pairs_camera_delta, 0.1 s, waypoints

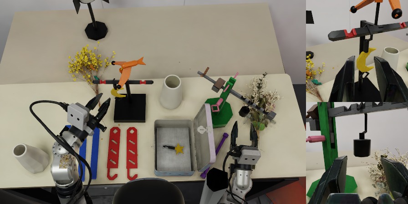R 279 72 811, 11 -97 22, 99 10 -4, 42. L -136 -9 735, 50 -78 38, 86 44 -25, 22. Camera 864, -1 -46 -89

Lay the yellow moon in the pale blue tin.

R: position x=+0 y=+1 z=+1 rotation rx=+0.0 ry=+0.0 rz=-0.2 grip=+1 | L: position x=+5 y=+2 z=+1 rotation rx=+0.0 ry=+0.0 rz=+0.7 grip=+1
